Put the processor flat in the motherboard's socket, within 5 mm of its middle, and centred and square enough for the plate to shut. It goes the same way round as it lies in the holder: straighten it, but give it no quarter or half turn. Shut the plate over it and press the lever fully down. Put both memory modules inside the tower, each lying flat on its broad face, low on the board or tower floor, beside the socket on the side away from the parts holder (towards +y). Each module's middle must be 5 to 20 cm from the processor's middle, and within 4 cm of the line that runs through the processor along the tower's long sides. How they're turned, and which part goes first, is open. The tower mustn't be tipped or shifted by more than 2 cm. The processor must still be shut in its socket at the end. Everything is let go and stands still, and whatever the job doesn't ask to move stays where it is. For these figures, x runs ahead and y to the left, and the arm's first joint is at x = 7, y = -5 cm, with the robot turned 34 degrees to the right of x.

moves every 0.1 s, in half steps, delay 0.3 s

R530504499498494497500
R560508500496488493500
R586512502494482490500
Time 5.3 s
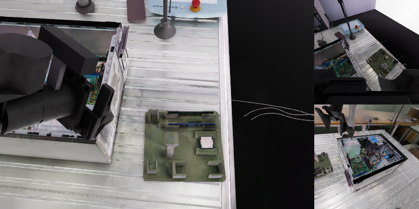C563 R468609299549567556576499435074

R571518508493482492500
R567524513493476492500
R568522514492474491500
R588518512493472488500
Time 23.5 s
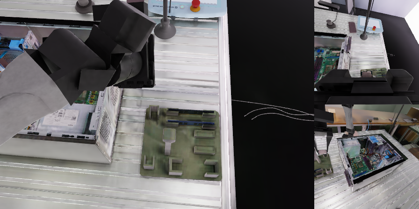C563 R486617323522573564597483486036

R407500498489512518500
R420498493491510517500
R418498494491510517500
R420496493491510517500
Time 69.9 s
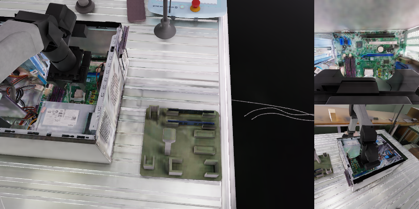C563 R435657339501598519599501489055

R502508495
R501506493
R501506493
R500504491
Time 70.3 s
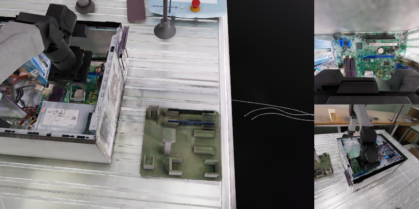C563 R435658339501598520599501489055

R500504491
R500504491
R501504490
R501502490
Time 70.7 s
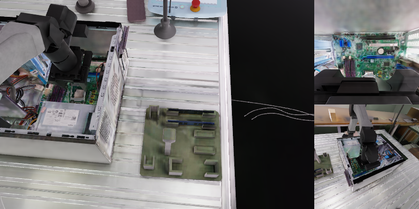C563 R435658340501598521599501489055

R501502490
R501502490496500500514
R501502490496500500510
R498502485494502501505
R490498471489506504495
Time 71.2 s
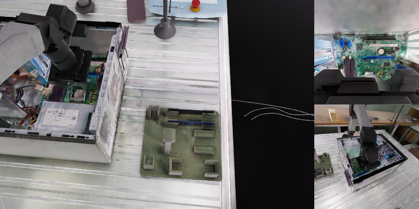C563 R436659342502597523600500492065

R490498466488506507500
R488498467488506507500
R488498467488506507500
R489496469488506507500
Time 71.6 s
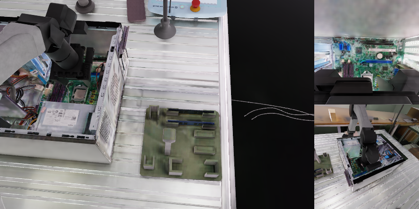C563 R437659343503597525600498493064

R490478471487504505500
R493460476487504505500
R498440488498502501500
R503430501512502500500
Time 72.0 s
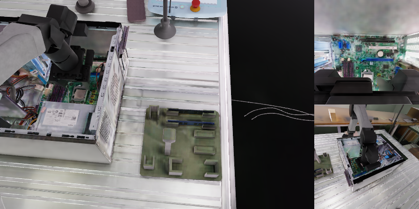C563 R435659339502598518600500491064

R497448499513500499493
R491452500513500499493
R482458501512500500487
R479466503511500499487
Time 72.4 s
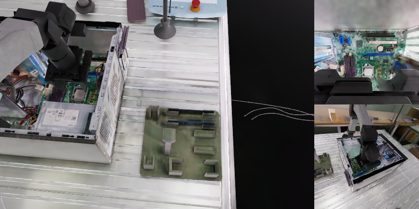C563 R435655337501599516600500490061

R473472501509500500493
R469472502509498500487
R472470504511498499487
R478466506512500498487
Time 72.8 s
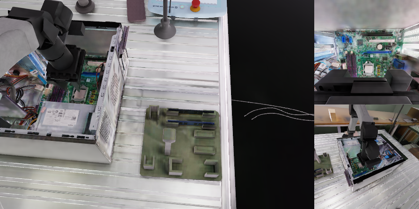C563 R433654336501599517599500489044

R487466510512500498489
R492468514515500498487
R496478518515500498492
R497486520514500497495
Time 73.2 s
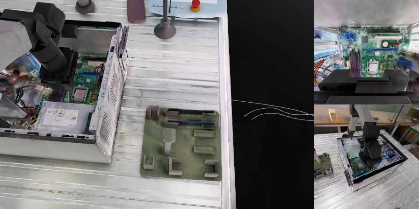C563 R429654334501599516599501490012

R500492532515498498493
R501496546517498497500
R502504552517498497500
R502512556517498497500
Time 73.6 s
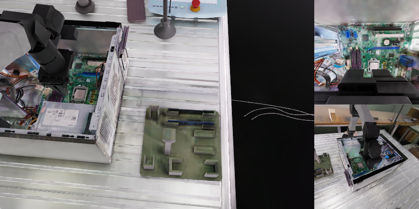C563 R429655333500599514599501489000

R501520555515498498500
R502522552515498498500
R500514548517498497500
R501512546517498497500
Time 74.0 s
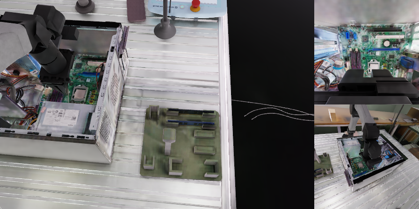C563 R429657335500599515599501489000

R499516539514498497500
R498520533511498499500
R497524527508498498500
R496522525508498498500
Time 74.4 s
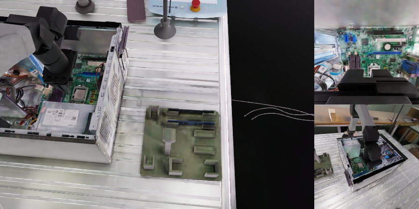C563 R430658337501598518599501489000

R498520524508498498500
R499514526509498500500
R500512528511498499500
R499510526508498498500
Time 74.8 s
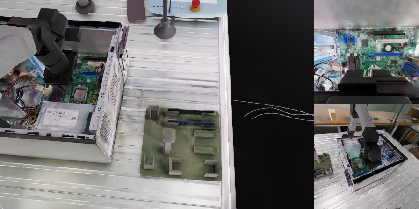C563 R429660337501598518599501489000

R498510524508498498500
R498508524508498498500
R498508524508498498500
R498508522508498498500
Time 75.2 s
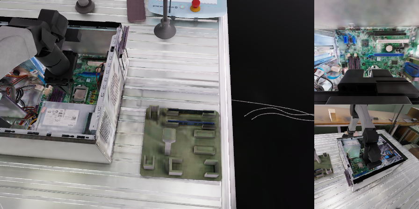C563 R430661338501598518599501489000

R500504516
R501502511
R503500505
R501500506
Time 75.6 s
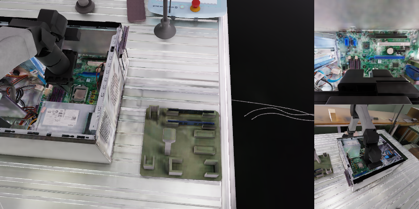C563 R429662340501598521600501490000

R501500506
R501500506
R501500506
R503500505
R503500505
R501500506
R501500506
R501500506
R504470502
R504440500
R513406483511500499500
R521374465518500499500
R517388456512500500500
R511410459507500501500
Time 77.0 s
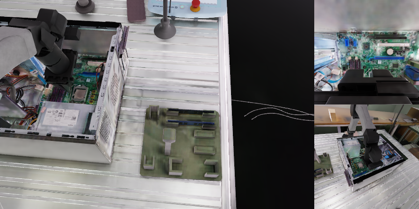C563 R429660341502597523600500490000

R511450462
R507478459490500503500
R505482460489500504500
R505480460489500504500
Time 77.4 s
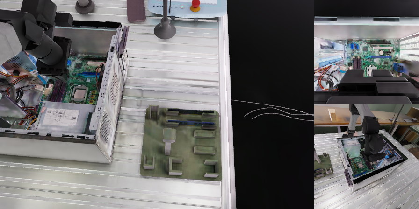C563 R430648341504594533600499490000

R503480461489500504500
R497482463489500504500
R493482467490498503500
R490484478493498504500
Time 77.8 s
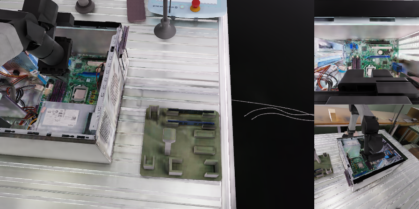C563 R432648340504595532599499490000

R492490486
R494496494
hold
R500498504
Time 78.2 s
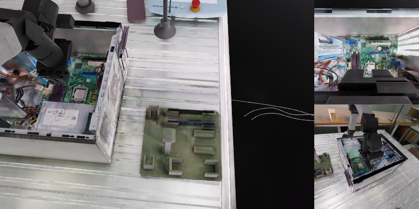C563 R432646336503596528600500490000

R501498506
R500500504
R499502503
R501504502
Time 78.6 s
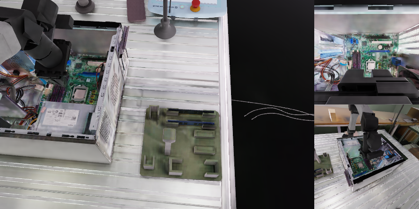C563 R431645336502596528600501490000

R501504502
R501504502
R501504502
R501504502
R501456502508500498511
R502408503516500496511
R519368501527500494520
R534342495533500493511
R550366483528512493510
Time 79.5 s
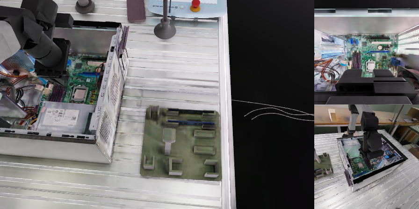C563 R431643337502596529600500490013

R561406477521526493500
R563454473511536496500
R563480473507546496500
R576488475510552494500
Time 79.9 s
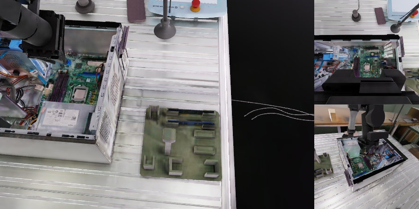C563 R438619338508587549599498486025

R587486478514558492500
R598490481518558492500
R604492489522560490500
R579498497517544490500
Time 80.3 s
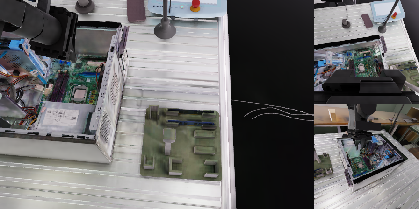C563 R448616334519585548594498467025

R578498500517544490500
R582496499519546489500
R570496497517538490500
R581498493517544490500
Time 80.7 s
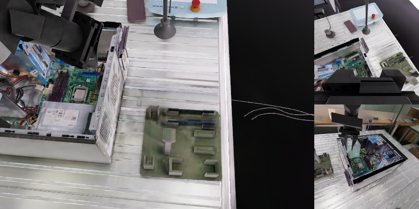C563 R461616332534581548583498444025

R586496493520546491500
R570494497518538492500
R579498494517542490500
R586502493517546490500
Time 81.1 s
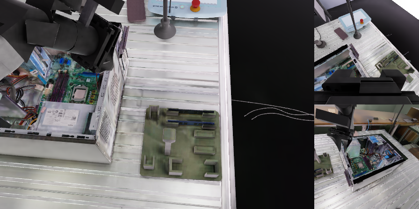C563 R471616330543577546573500432025

R570508495514540492500
R581512493514544492500
R590518493515548494500
R575522499513540495500
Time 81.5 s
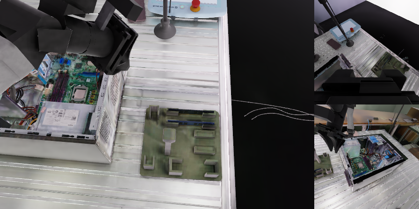C563 R481613328554572543560503420025

R586526497513544495500
R594520500517546493500
R578516504514538492500
R585514500516544491500
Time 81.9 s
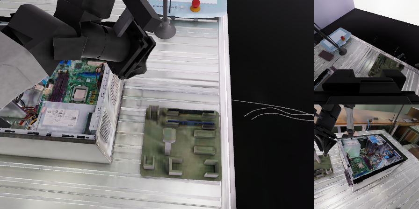C563 R490613326563568537545506411025

R588514501517548490500
R595520501521554488500
R597530496523560487500
R590548493517556493500
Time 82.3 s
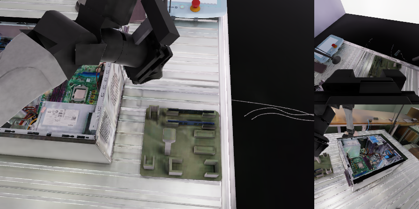C563 R502615325571565527526511404025

R584556494513550495500
R574570497504536502500
R564584496494524510500
R546568497494516510500
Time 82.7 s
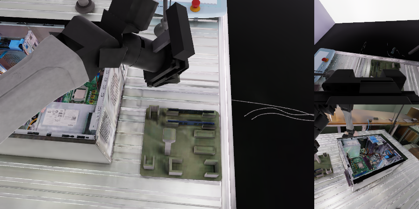C563 R511620323577563515506516401025

R527582491487510514500
R510598490483508519500
R505586493485506518500
R502596492483506519500
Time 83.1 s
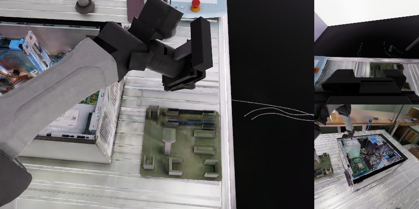C563 R519628323576565508497515401025

R499596489485506518500
R501590490487506517500
R501574490490504515500
R500568491490504515500
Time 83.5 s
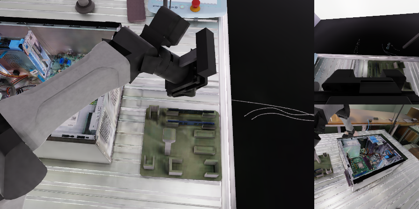C563 R520638323572570503496509400025

R500562491491504512500
R499560494493504511500
R499562494493504511500
R499560494493504511500
